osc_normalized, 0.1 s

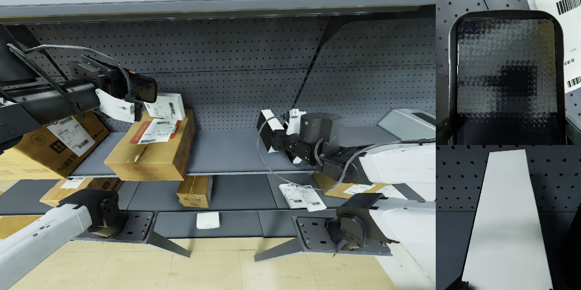R 301 -205 110, 92 14 -37, 13 -99 -5, 40. L 259 271 307, 97 -20 -13, -4 40 -91, 71. Camera -79 3 417, 71 4 -70, 4 -100 -2

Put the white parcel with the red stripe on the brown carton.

[-0.017, 0.034, 0.007, -0.066, -0.043, 0.083, 0.53, 0.000, 0.000, 0.000, 0.000, 0.000, 0.000, -0.01]
